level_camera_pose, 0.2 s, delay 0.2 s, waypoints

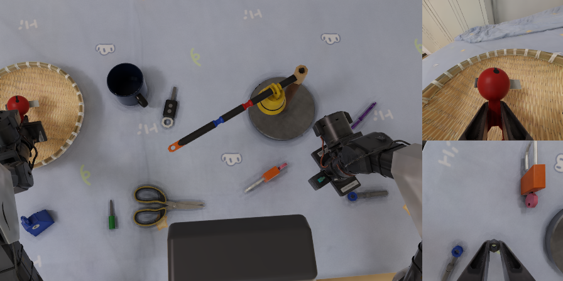R 272 945 145, 1 100 0, -53 0 85, 14. L -458 934 275, -30 67 68, 95 21 22, 15. Camera 1002, 0 97 23, 100 0 0
R568736286501600500447500585014 L385734319470567568595521522015

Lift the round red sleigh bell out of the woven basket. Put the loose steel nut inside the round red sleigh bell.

R568736286501600500446500584000 L395726316479571568598512517000
